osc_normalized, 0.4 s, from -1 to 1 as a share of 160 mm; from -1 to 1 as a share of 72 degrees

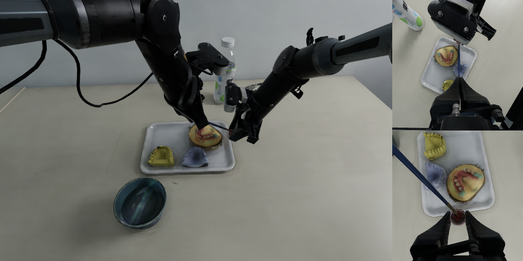R 382 -125 62, 6 44 -90, 99 -12 0, 30. L 321 -13 182, 22 -24 -95, -90 -42 -11, 3. Camera -7 -18 464, 71 0 -71, -2 -100 -2

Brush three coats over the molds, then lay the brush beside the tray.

[0.000, 0.000, 0.000, 0.000, 0.000, 0.000, 0.61, 0.001, 0.038, 0.061, 0.000, 0.000, 0.000, 1.00]
